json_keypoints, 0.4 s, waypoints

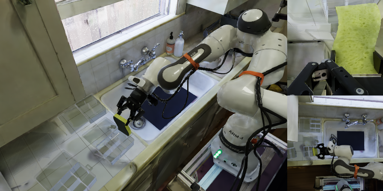R 390 308 177, -8 85 -52, -100 -7 3, 62. Camera -49 565 868, 51 -46 -73, -67 -74 0
{"arm": {"points": [399.7, 205.8, 239.5, 431.2, 310.8, 175.8, 349.7, 304.8, 178.2]}}

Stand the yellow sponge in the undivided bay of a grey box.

{"arm": {"points": [406.7, 205.5, 218.6, 417.4, 312.7, 161.8, 375.3, 308.7, 162.0]}}
